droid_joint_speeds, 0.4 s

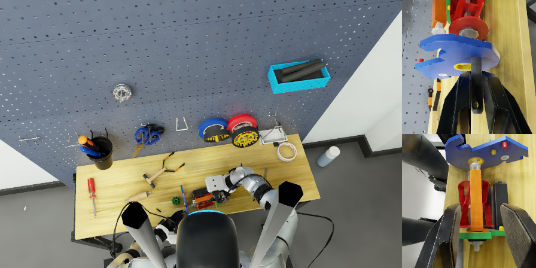R joints -58 -37 64 30 23 -3 58, 255 -33 101, -17 67 -73, 98 21 -4, 36. L joints -9 39 -51 26 42 -18 30, 202 75 36, 69 -63 -36, -53 -11 -84, 10. Camera 6 17 1128, 43 -3 -90, -4 -100 1

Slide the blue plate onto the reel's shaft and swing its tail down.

[0.02, -0.01, 0.02, -0.04, -0.05, -0.01, -0.05, 0.57, 0.00, 0.00, 0.00, 0.00, 0.00, 0.00, 0.00, 1.00]
